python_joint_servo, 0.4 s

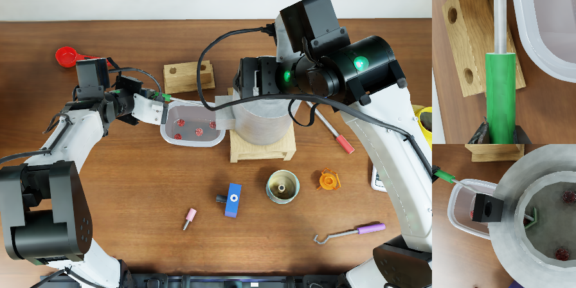R joints 26 99 113 -73 -9 22, 360 -44 324, 39 37 -85, 19 -93 -32, 95. L joints 4 103 63 -13 28 107, 447 206 115, 56 -44 -70, -72 17 -68, 15. Camera 30 33 898, 35 1 -94, 1 -100 -1
right.servo_j([0.455, 1.723, 1.971, -1.278, -0.158, 0.378])
right.gripper.move(0.095)
left.servo_j([0.076, 1.801, 1.107, -0.227, 0.496, 1.867])
left.gripper.move(0.015)

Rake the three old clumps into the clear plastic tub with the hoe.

left.servo_j([0.105, 1.752, 1.053, -0.204, 0.473, 1.842])
left.gripper.move(0.000)
